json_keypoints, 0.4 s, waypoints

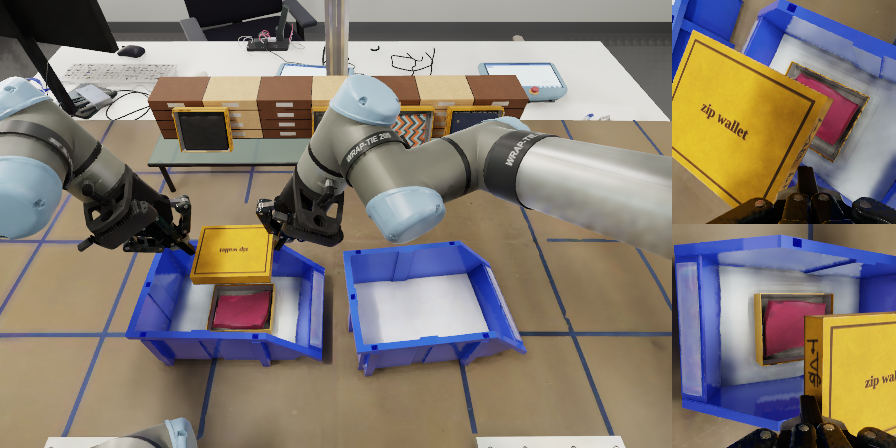R 383 97 226, -1 45 -89, -2 89 45, 0. L 374 252 223, 1 -39 -92, -47 81 -35, 0. Camera 0 0 759, 62 0 -78, 0 -100 0
{"right": {"points": [385.1, 43.3, 333.2, 383.5, 88.0, 221.4, 383.2, 105.9, 230.3]}, "left": {"points": [373.6, 298.9, 333.7, 369.5, 260.1, 219.8, 378.9, 243.8, 226.8]}}

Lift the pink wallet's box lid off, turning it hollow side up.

{"right": {"points": [464.4, -12.7, 347.0, 463.0, 32.6, 235.5, 462.6, 50.5, 244.5]}, "left": {"points": [459.3, 251.3, 340.7, 460.0, 201.7, 231.0, 460.3, 184.2, 240.7]}}
